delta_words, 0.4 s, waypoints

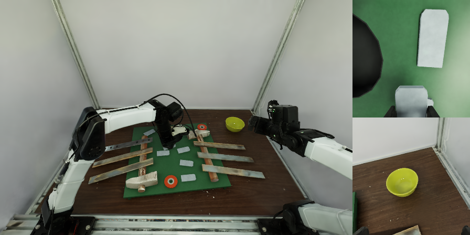R 387 450 514, 13 48 87, 97 11 -21, 88. L -26 581 498, 16 98 12, 33 6 -94, 29. Camera 665, 1 63 77, 100 -1 0

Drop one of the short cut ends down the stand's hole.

R right 0 L right 10 away 60 tipaway 4 cw 6 tipright 3 close 17
